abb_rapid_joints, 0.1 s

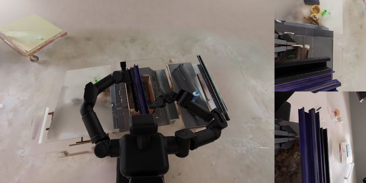R joints -50 -69 53 -126 -54 29 54, 337 -92 183, -15 84 -53, 99 13 -7, 4. L joints 73 155 68 -75 158 27 60, 619 115 178, 47 6 -88, 11 -99 0, 4. Camera -144 43 1265, 50 -3 -86, -5 -100 0
T_ROB_R: MoveAbsJ [-50.2,-69.3,53.3,-125.9,-54.4,29.4,54.5], vmax, fine, tool0;
T_ROB_R: g_MoveTo 3.9;
T_ROB_L: MoveAbsJ [73.2,154.6,67.8,-74.9,158.0,27.3,60.1], vmax, fine, tool0;
T_ROB_L: g_MoveTo 4.2;

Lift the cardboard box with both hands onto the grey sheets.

T_ROB_R: MoveAbsJ [-49.9,-69.5,53.5,-125.9,-54.6,29.3,54.0], vmax, fine, tool0;
T_ROB_R: g_MoveTo 24.8;
T_ROB_L: MoveAbsJ [73.5,154.6,67.6,-75.0,157.3,27.5,59.8], vmax, fine, tool0;
T_ROB_L: g_MoveTo 19.2;
